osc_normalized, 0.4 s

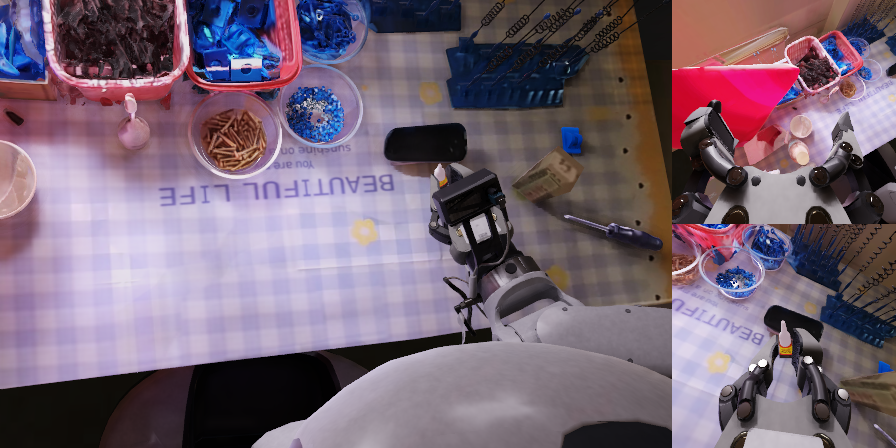R 337 -140 82, 86 27 -43, 40 -88 25, 17. L 353 443 349, 76 -31 -57, -39 -92 -2, 121. Camera 141 202 846, 17 -25 -95, -3 -97 25

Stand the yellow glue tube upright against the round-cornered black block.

[0.045, -0.073, 0.003, 0.262, -0.091, -0.355, 0.84, 0.000, 0.000, 0.000, 0.000, 0.000, 0.000, -1.00]
